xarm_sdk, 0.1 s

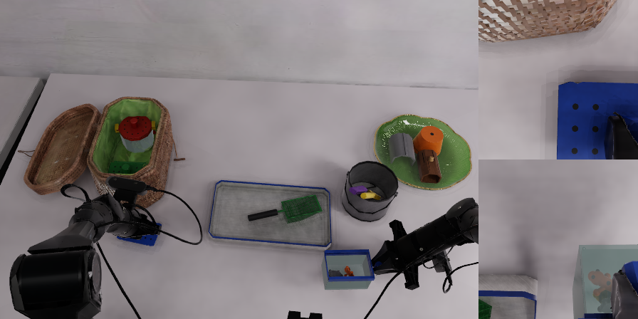R 227 -208 52, -6 56 -83, -100 -9 1, 13. L 295 316 46, 40 -7 -91, -17 -99 0, 18. Camera -217 56 957, 62 4 -78, 6 -100 0
right.set_servo_cartesian([226.6, -208.5, 52.0, 179.4, 34.3, -85.4])
right.set_gripper_position(110)
left.set_servo_cartesian([294.6, 315.6, 45.7, 179.9, -24.2, -9.8])
left.set_gripper_position(150)

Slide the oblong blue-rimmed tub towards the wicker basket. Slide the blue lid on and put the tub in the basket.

right.set_servo_cartesian([220.3, -177.3, 57.9, 179.9, 34.8, -88.9])
right.set_gripper_position(0)
left.set_servo_cartesian([286.9, 285.8, 58.1, 180.0, -25.0, -9.9])
left.set_gripper_position(0)
